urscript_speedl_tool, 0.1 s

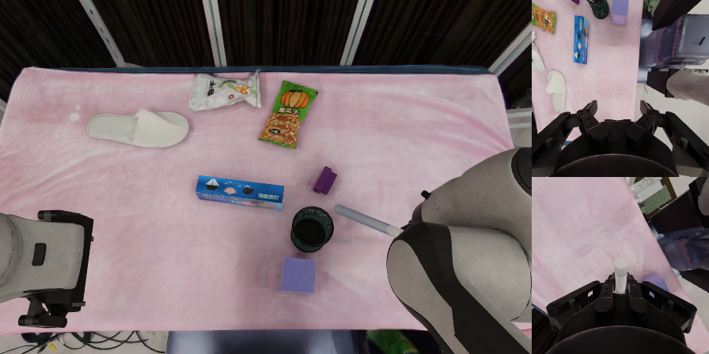R 249 651 128, -7 100 1, -60 -3 -80, 19. L -276 526 55, 2 100 3, 3 3 -100, 85. Camera 849, -1 93 35, 100 1 0

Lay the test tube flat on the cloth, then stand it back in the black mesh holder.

speedl(in_tool([-0.105, 0.109, -0.043, -0.02, 0.46, 0.01]), a=5) # right
rq_move(254) # right
speedl(in_tool([0.000, 0.000, 0.000, 0.00, 0.00, 0.00]), a=5) # left
rq_move(0) # left
